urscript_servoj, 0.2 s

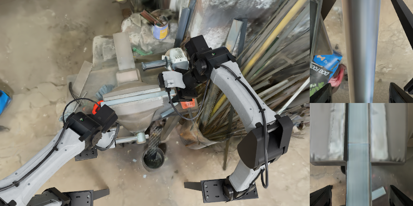R joints 18 110 100 -73 -34 -77, 341 -100 168, -8 56 -82, 99 13 0, 59. L joints -39 86 63 -78 -17 42, 190 217 110, 5 34 -94, -99 -11 -9, 59. Camera 55 5 885, 33 -6 -94, -8 -100 4
servoj([0.3139, 1.9274, 1.7418, -1.2666, -0.5933, -1.3501]) # right
rq_move(102) # right
servoj([-0.6838, 1.4989, 1.0986, -1.3565, -0.2932, 0.7354]) # left
rq_move(101) # left

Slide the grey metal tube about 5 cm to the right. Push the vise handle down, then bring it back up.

servoj([0.3130, 1.9317, 1.7506, -1.2818, -0.5924, -1.3454]) # right
servoj([-0.6801, 1.4976, 1.0949, -1.3648, -0.2927, 0.7436]) # left
rq_move(102) # left
